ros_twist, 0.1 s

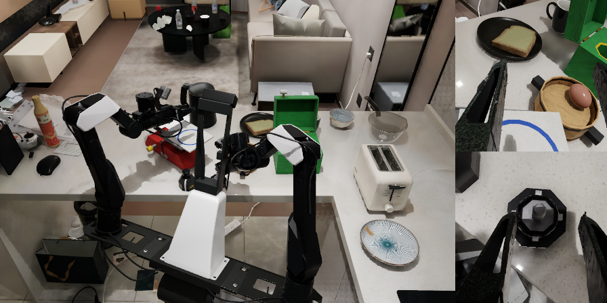R 293 45 106, 40 62 -67, 85 -53 0, 39. L 375 216 278, 88 -47 -10, -43 -86 27, 54. Camera -623 -373 1003, 71 31 -63, 39 -92 -1

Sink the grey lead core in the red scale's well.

right_twist: {linear: {x: -0.004, y: 0.000, z: -0.019}, angular: {x: 0.00, y: 0.00, z: 0.00}}
right_gripper: {position: 0.039}
left_twist: {linear: {x: 0.000, y: 0.000, z: 0.000}, angular: {x: 0.00, y: 0.00, z: 0.00}}
left_gripper: {position: 0.055}
